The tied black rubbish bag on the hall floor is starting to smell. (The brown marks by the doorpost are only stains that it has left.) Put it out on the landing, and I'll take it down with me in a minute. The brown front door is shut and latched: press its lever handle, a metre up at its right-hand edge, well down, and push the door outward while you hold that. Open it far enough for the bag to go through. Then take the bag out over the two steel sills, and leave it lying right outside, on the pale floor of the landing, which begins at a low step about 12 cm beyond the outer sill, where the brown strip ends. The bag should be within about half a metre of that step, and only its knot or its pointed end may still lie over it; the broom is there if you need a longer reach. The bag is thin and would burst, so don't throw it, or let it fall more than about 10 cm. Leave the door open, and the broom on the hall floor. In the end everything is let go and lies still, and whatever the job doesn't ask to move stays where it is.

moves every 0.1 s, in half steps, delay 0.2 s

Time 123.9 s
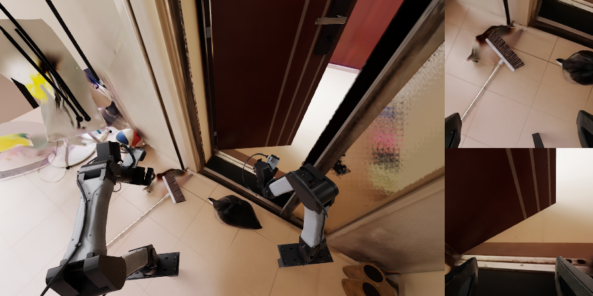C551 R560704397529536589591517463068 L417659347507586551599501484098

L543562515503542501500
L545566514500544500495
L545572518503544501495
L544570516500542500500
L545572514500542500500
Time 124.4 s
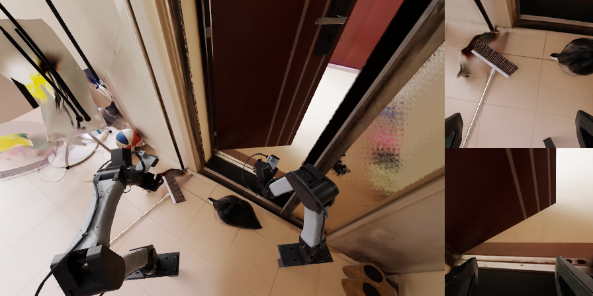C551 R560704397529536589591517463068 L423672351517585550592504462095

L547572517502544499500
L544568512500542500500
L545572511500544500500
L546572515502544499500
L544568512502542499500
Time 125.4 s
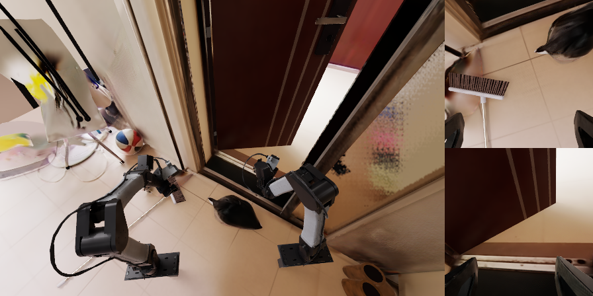C551 R560704397529536589591517463068 L436701360535585539565507425094

L544566512502542499500
L544562516506542499495
L544560525508544498495
L543552526508542498500
L543552531508542498500
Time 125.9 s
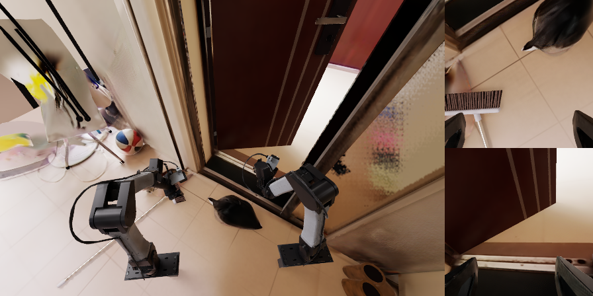C551 R560704397528536589592517464068 L443717361542586528546506411090

L543552535511544499500
L542550534510540497500
L542556529510542497500
L544558533510544497500
L543554531510542497500
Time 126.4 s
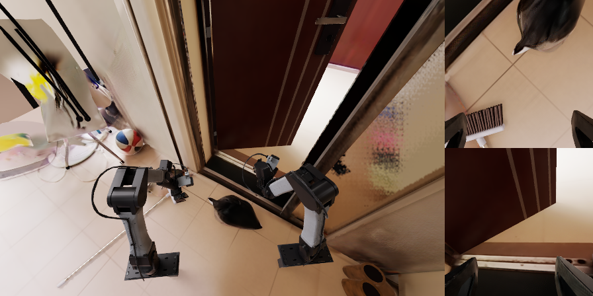C551 R560704397528536589592517464068 L449731365546587517524506403089

L545558530509542495500
L545560530509544495500
L543558526507540496500
L542560522507542496500
L545564523507544496500
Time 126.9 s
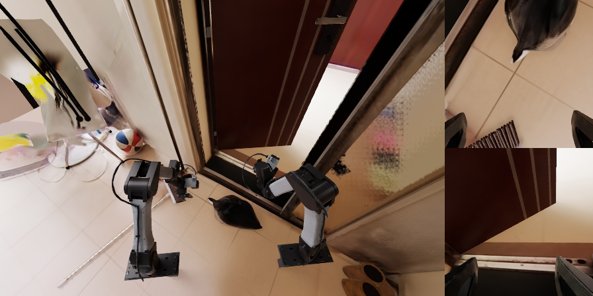C551 R560704397528536589592517464068 L455745370549587508501509400089

L542560522507540496500
L542560517504540495495
L539556517504538495495
L536552519506536494500
L532542512504530495500
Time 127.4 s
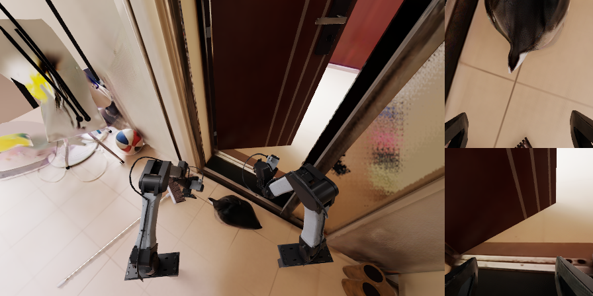C551 R560704397528536589592517464068 L461759374548588497478509403086

L528534509504526495500
L527528510504522495500
L523526508504520495500
L521524504502516496500
L521522500501514497500
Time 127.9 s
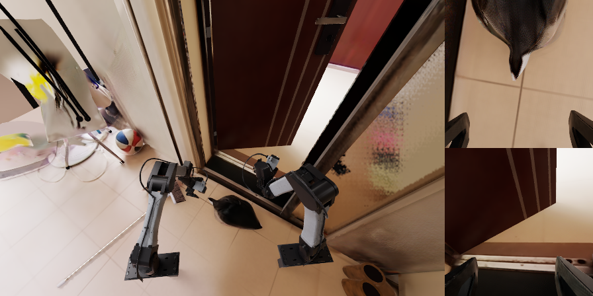C551 R560704397528536589592517464068 L465766376547588492464511408085

L521520500501514497500
L519520501501514497500
L517520502501514497500
L513516499501510497500
L512512498501508497500
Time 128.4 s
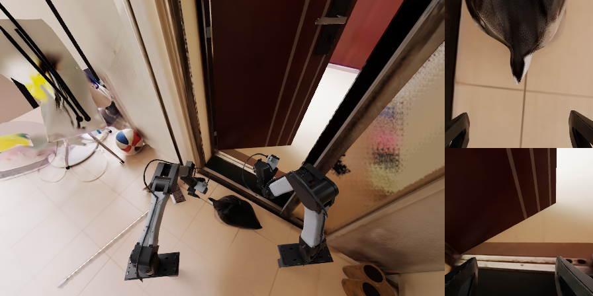C551 R560704397528536589592517464068 L467770377547588489458512410085

L511508496499506498500
L511508496499506498500
L511508496499506498500
L511508496499506498500
L510506494
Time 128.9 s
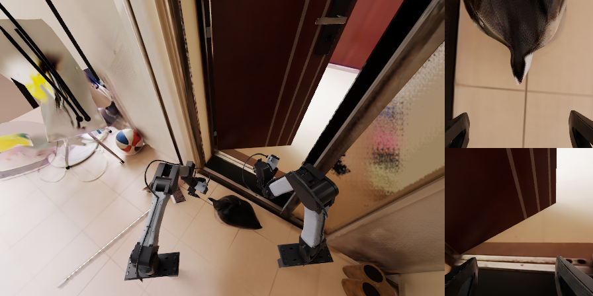C551 R560704397528536589592517464068 L467771378547588489456512411085

L507502496
hold
hold
hold
hold
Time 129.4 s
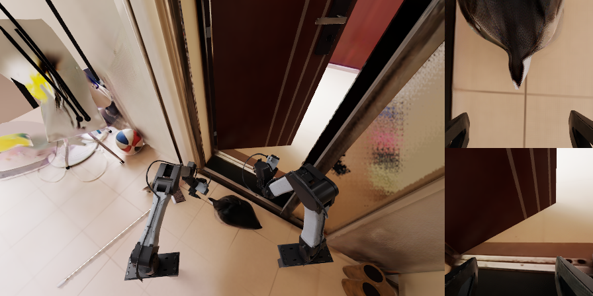C551 R560704397528536589592517464068 L468772377547587487454512412085

hold
L514526497499500498491
L528552493499500498491
L528554489
L533560486
L535560496
L532552504
L534558495
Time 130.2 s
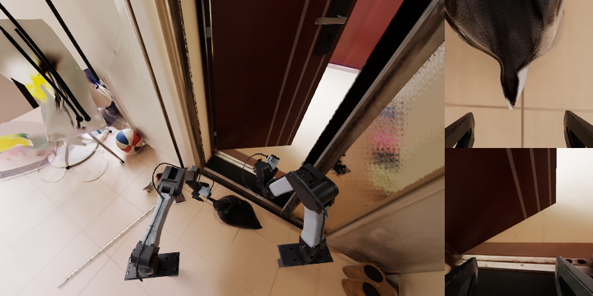C551 R560704397528536589592517464068 L473782374547587485452511413076

L536562495
L527546499
L523542496
L524540502
L523536508
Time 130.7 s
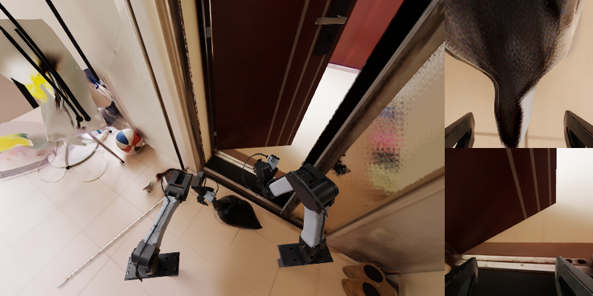C551 R560704397528536589592517464068 L480794372547587485451511413076

L521530500
L513518502
L509508508
L506502510502496499460
L505500509502496499460
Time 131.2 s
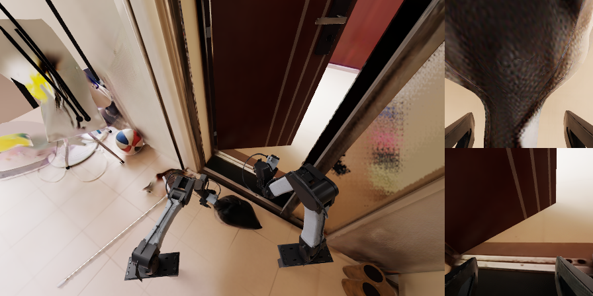C551 R560704397528536589592517464068 L483801371547587485452511413076

L503500505502498499460
L502500503500498500460
L504500502500498500462
L503500505502498499463
L503500505502498499463
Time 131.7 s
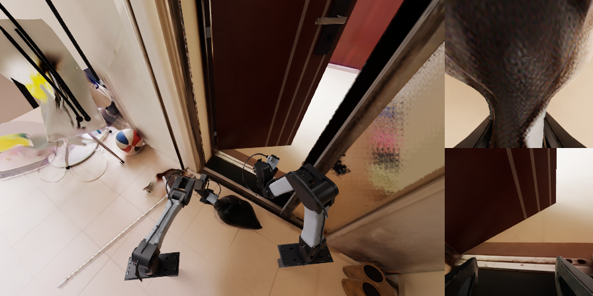C551 R560704397528536589592517464068 L483801372547587486452511413038

L499480505502498503490
L492460507504498507490
L485432511507498512490
L480402521510500517490
L489408534513502511490
L501424546515502505490
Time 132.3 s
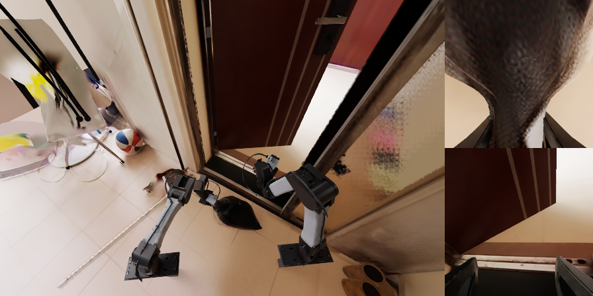C551 R560704397528536589592517464068 L481799369544588485454508412037

L505442541513502499490
L506452531510502497490
L507454528508502498490
L508454530508502498490
L509456532510502497490
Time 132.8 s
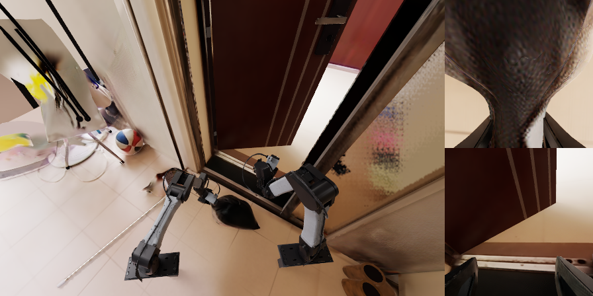C551 R560704397528536589592517464068 L480795370540591487453507412037

L509460527507502496490
L511472519503500494490
L508486507500500493490
L506496499499500494490
L505498497
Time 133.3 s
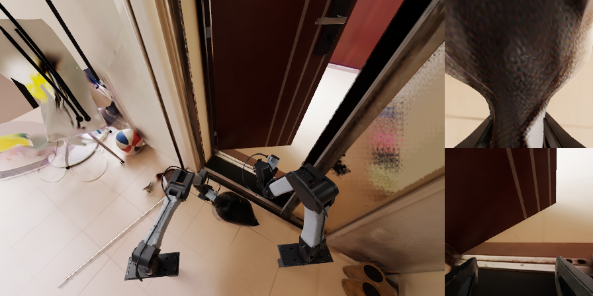C551 R560704397528536589592517464068 L480790375538592491452511413037

L504498495
L504498495
L504498495
hold
hold
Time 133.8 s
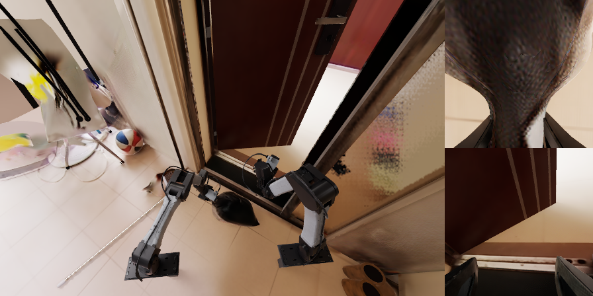C551 R560704397528536589592517464068 L481789374540591490452512413037

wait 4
L498500504
hold
L498502504
L498502504
L484496477500490504490
L474492450501480506490
L463488427499472510490
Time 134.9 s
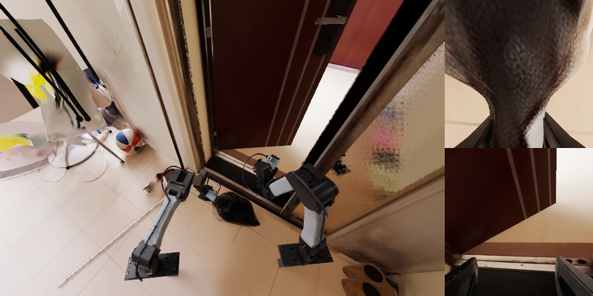C551 R560704397528536589592517464068 L481789373542590490452512413037

L469494442496476509490
L468498440493474508490
L468498435496470509490
L462496421497466511490
L467498413494462510490
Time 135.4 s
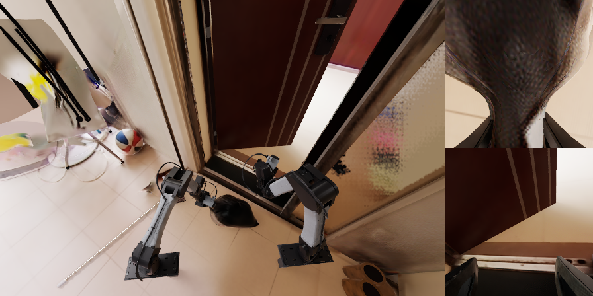C551 R560704397528536589592517464068 L476786362541591498463514408037

L476502410493462508490
L487506408491462508490
L492508405491462508490
L492508405492460507490
L492508405492460507490
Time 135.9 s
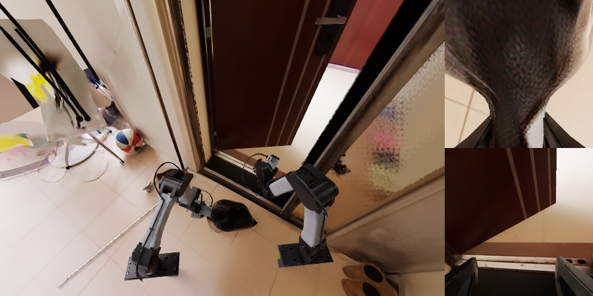C551 R560704397528536589592517464068 L472783346538592507482515403037

L495508406491458508490
L500510408492458507490
L501512409492456507490
L503518408491454508490
L500526403489452509490
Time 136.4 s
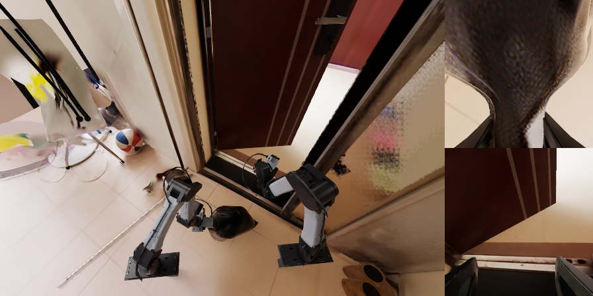C551 R560704397528536589592517464068 L475781330537592515501516401037

L496530401490452510490
L493530403491450512490
L489530407492446514490
L484530415496446516490
L484530424498444517490
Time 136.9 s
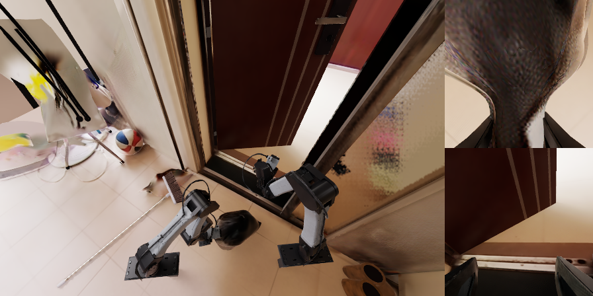C551 R560704397528536589592517464068 L485780313537591519520512403037

L486528432501444518490
L488528442505444518490
L501520453509446516490
L515514462513444511490
L524508470516446504490
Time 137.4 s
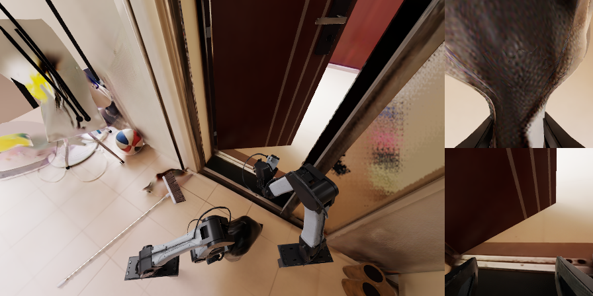C551 R560704397528536589592517464068 L492783295529594520540507409036

L530512476518446503490
L536514482519446501490
L540512489522446499490
L546516497526446497490
L553520504528448496490
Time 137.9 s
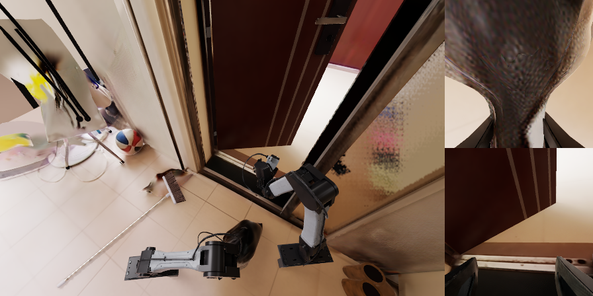C551 R560704397528536589592517464068 L502785282518596522559507420036

L553526509528450493490
L549538513532452496490
L542546517534456499490
L539550519534458499490
L529552523536460498490
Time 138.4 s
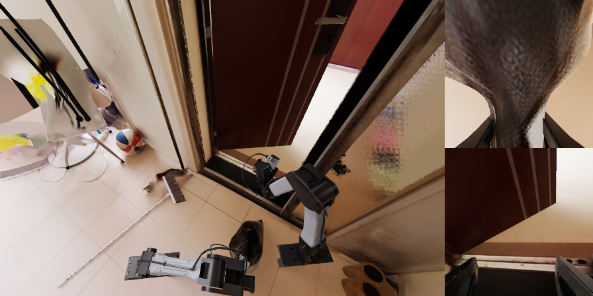C551 R560704397528536589592517464068 L518786273513596527578507437036

L518554527534466499490
L506554531534472499490
L495550535533476502490
L487548537532480504490
L481546536531484505490
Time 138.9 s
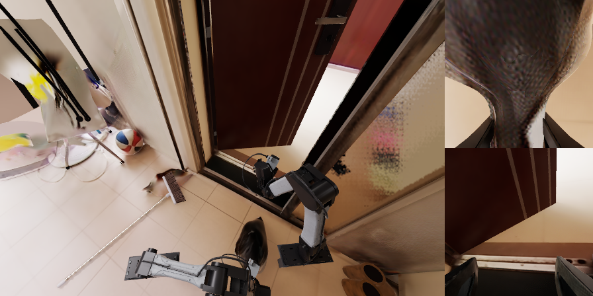C551 R560704397528536589592517464068 L531791269509594533588508454036

L477544536530486504490
L469542538528490505490
L463546540531492505490
L457550541532494507490
L455552542533496506490
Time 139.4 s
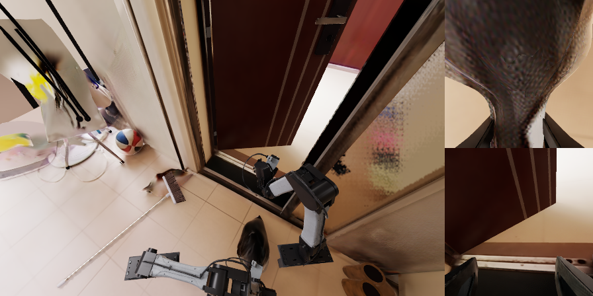C551 R560704397528536589592517464068 L536793269508593536592507461036

L452550541533498506490
L453544543532498507490
L455540542529496506490
L458536543526496506490
L457534541526496506490
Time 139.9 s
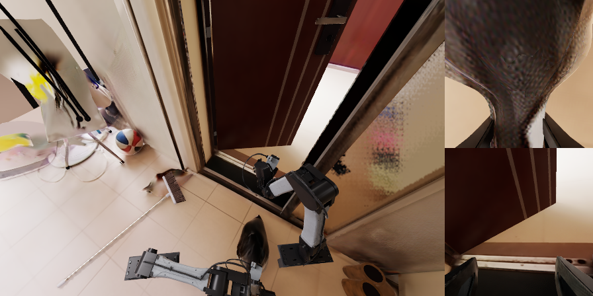C551 R560704397528536589592517464068 L536796269508592539592508462036

L457534541527498507490
L457534541527498507490
L458530540525498507490
L469518534521498504490
L484506525517498502490
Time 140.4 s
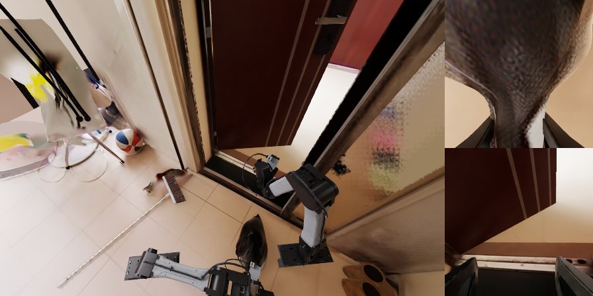C551 R560704397528536589592517464068 L533798270507591542592511463036

L495496519513500499490
L500494516512502500490
L501492513512502500490
L502492512509502500490
L505494509506502499490
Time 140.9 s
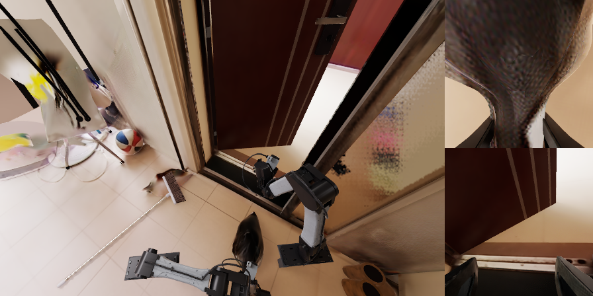C551 R560704397528536589592517464068 L530801272504589546593514465036

L507494505
L506496503
L505498501
L504498500
L506498499
